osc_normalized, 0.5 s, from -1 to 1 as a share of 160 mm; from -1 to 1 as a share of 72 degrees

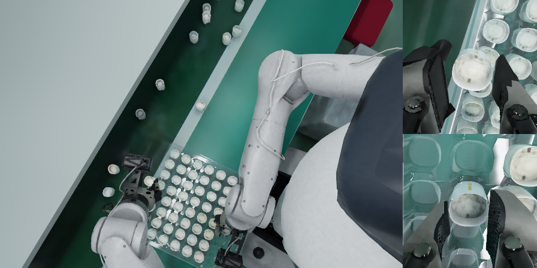R 145 170 47, -3 38 -93, 99 15 3, 28. L 407 152 130, 17 -48 -86, -94 -34 0, 29. Camera 266 103 1011, 9 -16 -98, -88 -48 0

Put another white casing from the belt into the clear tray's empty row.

[-0.002, 0.004, 0.004, 0.000, 0.000, 0.000, 0.28, 0.000, 0.000, 0.000, 0.000, 0.000, 0.000, 1.00]
